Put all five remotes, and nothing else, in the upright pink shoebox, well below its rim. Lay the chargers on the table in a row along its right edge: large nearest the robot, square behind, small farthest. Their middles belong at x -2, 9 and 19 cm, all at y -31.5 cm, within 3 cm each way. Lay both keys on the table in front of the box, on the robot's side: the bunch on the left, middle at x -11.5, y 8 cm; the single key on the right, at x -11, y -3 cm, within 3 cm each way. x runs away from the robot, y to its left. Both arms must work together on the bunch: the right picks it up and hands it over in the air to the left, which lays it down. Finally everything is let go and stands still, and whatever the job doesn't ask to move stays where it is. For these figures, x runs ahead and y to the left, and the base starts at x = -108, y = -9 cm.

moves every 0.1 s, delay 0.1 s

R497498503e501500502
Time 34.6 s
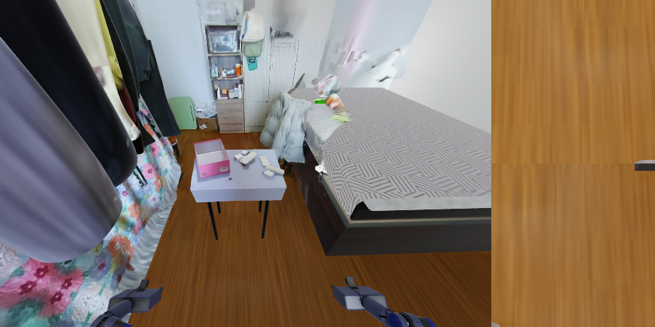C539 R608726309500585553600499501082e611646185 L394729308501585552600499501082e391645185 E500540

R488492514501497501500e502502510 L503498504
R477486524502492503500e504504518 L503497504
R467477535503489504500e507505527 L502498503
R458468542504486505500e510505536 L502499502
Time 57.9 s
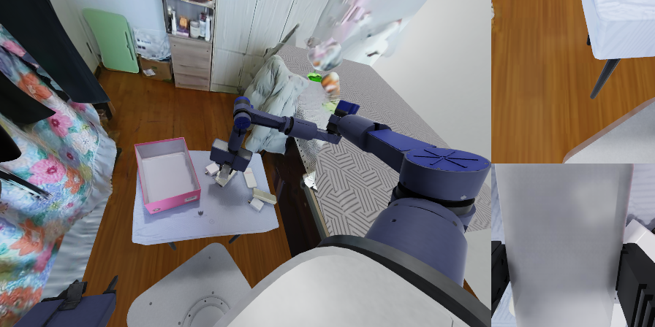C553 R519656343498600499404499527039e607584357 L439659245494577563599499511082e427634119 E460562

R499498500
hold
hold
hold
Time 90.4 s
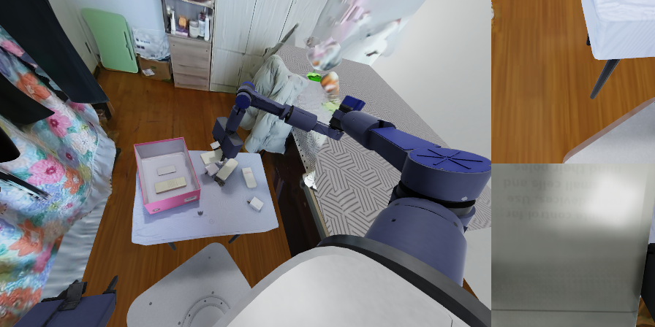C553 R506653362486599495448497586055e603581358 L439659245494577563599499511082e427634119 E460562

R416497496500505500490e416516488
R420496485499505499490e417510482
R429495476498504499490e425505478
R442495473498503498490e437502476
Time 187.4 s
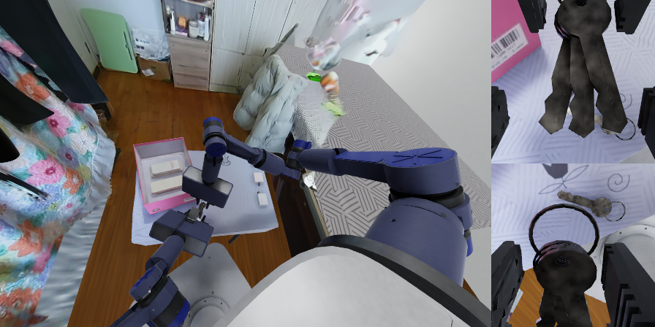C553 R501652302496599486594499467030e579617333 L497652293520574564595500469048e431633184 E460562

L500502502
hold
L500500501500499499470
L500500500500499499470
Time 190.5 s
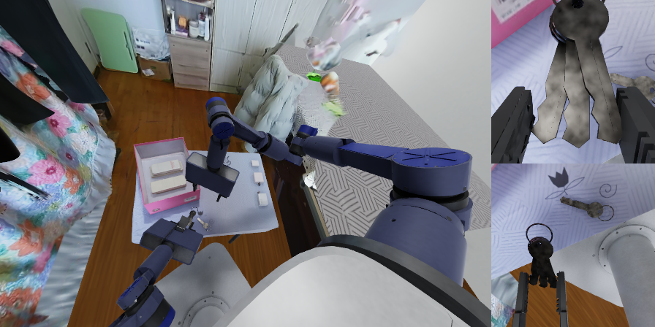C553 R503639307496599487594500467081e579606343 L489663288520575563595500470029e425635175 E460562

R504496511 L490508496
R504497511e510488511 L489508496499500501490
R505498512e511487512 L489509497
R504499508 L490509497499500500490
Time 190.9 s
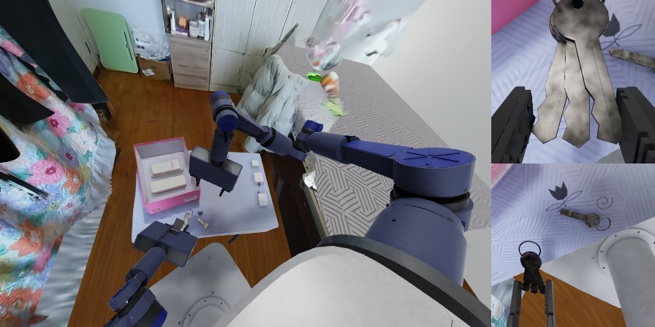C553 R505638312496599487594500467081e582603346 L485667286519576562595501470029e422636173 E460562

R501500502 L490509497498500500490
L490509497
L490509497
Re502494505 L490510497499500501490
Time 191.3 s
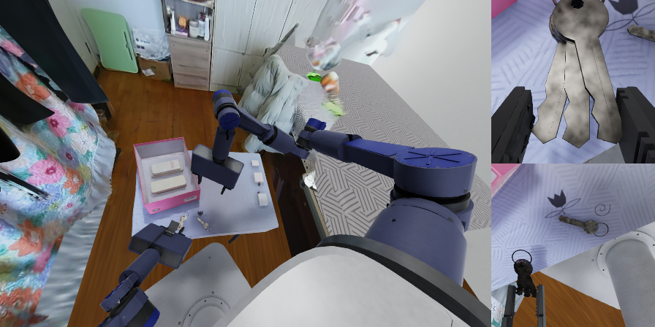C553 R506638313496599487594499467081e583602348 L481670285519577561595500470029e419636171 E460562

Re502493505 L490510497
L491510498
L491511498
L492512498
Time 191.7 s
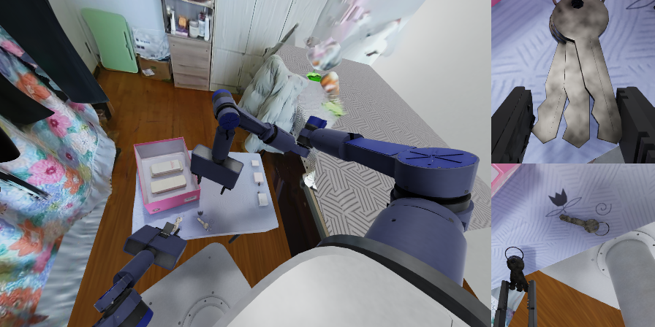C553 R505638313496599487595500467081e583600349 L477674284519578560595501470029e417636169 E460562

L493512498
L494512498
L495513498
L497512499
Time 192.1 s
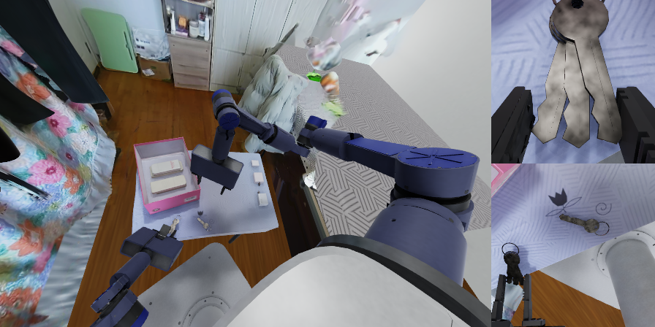C553 R505638313496599487595500467081e583600349 L475679284519578560595501470029e415636166 E460562

Re502494504 L498511499
Re502494504 L499509499
L499507500
L499503500499500500515
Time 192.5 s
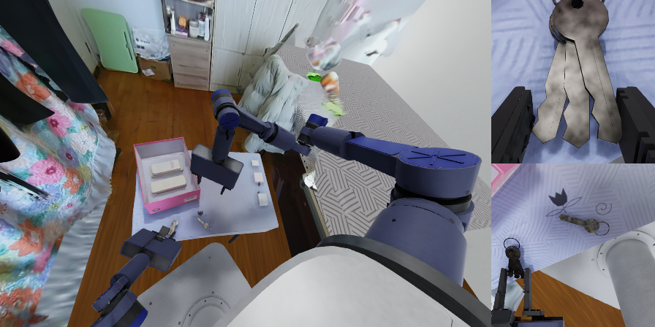C553 R505638313496599487594500467081e583599350 L474683283519578560595500470029e415636165 E460562

L500501500499500500515
L500500500500500500509
hold
hold
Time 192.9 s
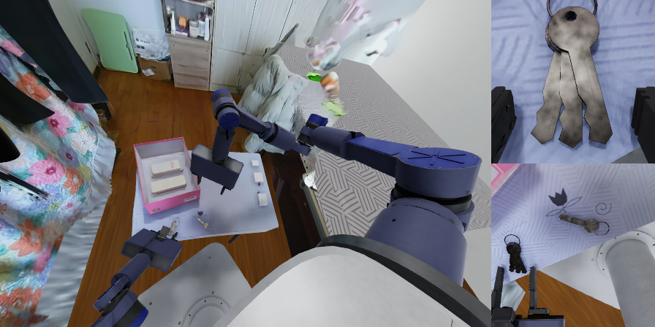C553 R505638313496599487595500467081e583599350 L474683283519578560595500470043e415636165 E460562

hold
L500495499
L500490499
L499488498
L499488497
L499493498
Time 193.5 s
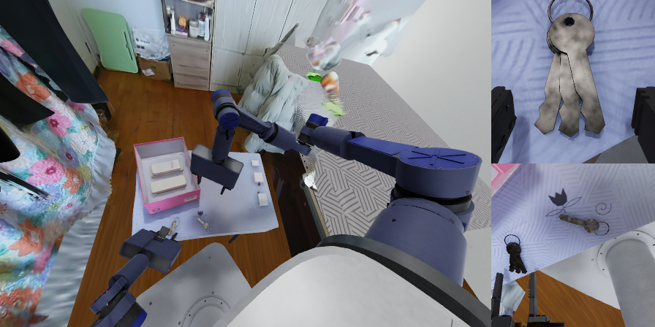C553 R505638313496599487595500467081e584599350 L474680282519578560595500470043e415636165 E460562

L499494497500500500538
L499493497500500500538
L499493497500500500525
L499494496500500500508
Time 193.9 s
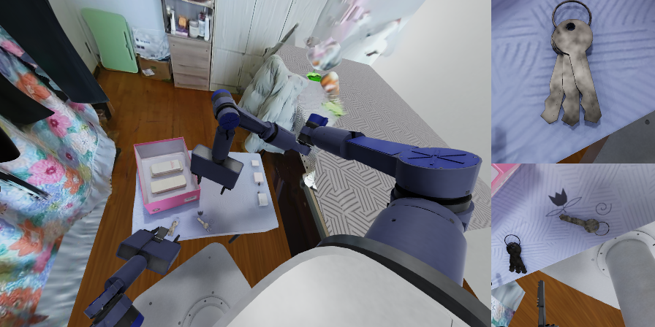C553 R505638313496599487595500467081e584599350 L473677281519578560595500470077e414636164 E460562

L499494496
L499495497
L499495497
L500496497
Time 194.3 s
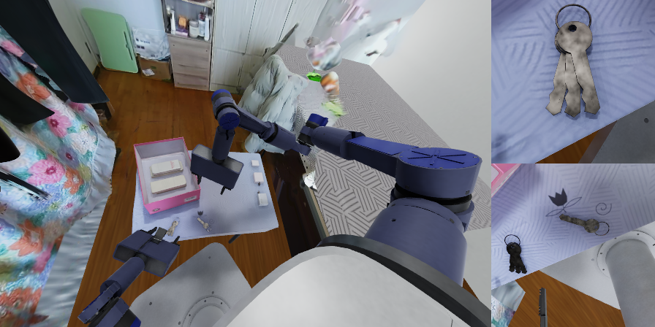C553 R505638313496599487594500467081e584599350 L473675280519578560595500470081e413636164 E460562

L500496497
L499496498
L499497498
L499498498
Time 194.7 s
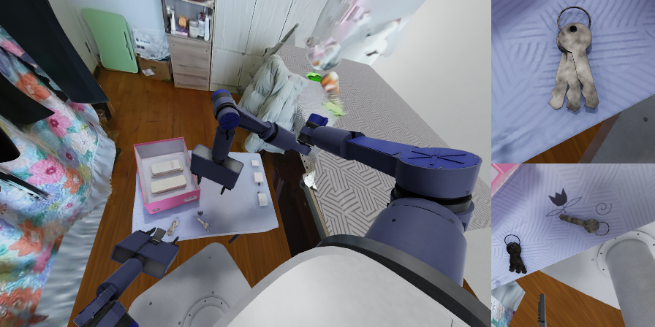C553 R505638313496599487594500467081e584599350 L472673279519578560595500470081e413636163 E460562

L499498498
L500498498
L500498498
L500498499
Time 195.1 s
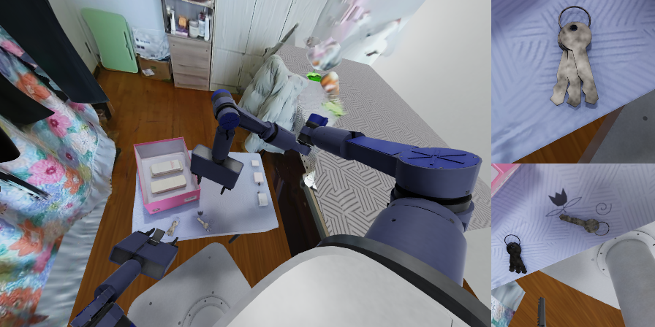C553 R505638313496599487594500467081e584599350 L472672278519578560595500470081e412636163 E460562

L500498499
L499498498
L499498498
hold
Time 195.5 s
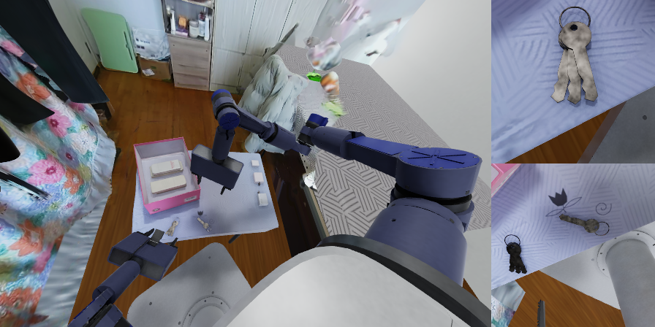C553 R505638313496599487594500467081e584599350 L472671278519578560595500470081e412636163 E460562

L500499498
L500498498
L500498498
L499498499
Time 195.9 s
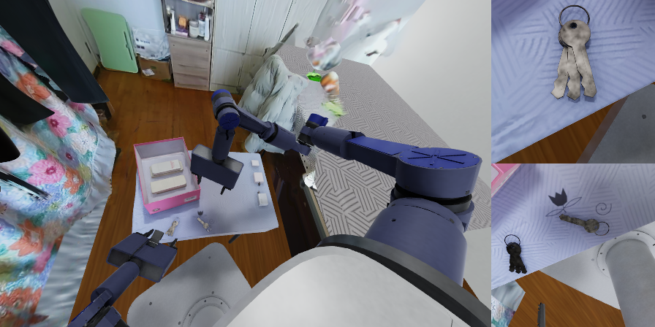C553 R505638313496599487594500467081e584599350 L472671277519578560595500470081e412636162 E460562

Re501496503 L499499499
Re501496503
hold
hold
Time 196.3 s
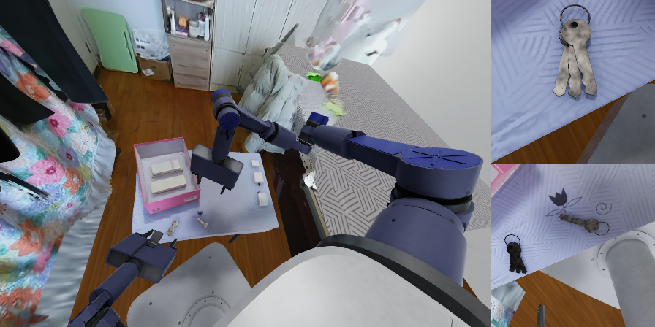C553 R505638313496599487594500467081e584598350 L471670277519578560595500470081e412636162 E460562

hold
hold
hold
hold
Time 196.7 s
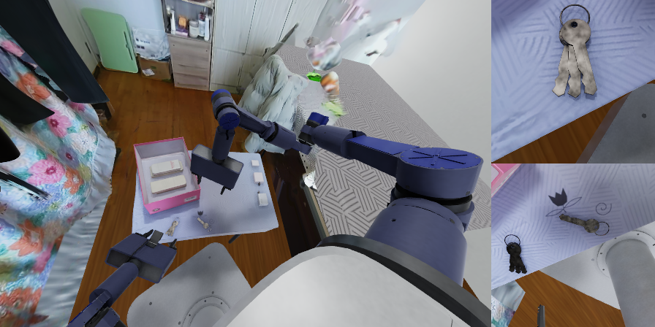C553 R505638313496599487595500467081e584598350 L471670277519578560595500470081e412636162 E460562

hold
hold
hold
hold
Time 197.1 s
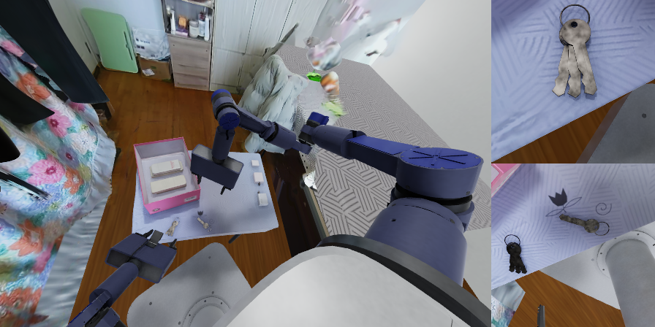C553 R505638313496599487595500467081e584598350 L471670277519578560595500470081e412636162 E460562

hold
hold
hold
hold
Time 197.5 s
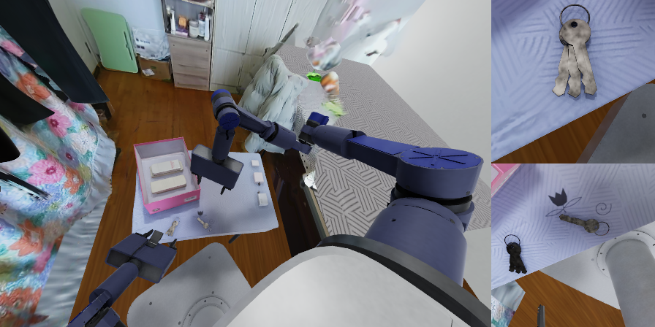C553 R505638313496599487595500467081e584598350 L471670277519578560595500470081e412636162 E460562

done
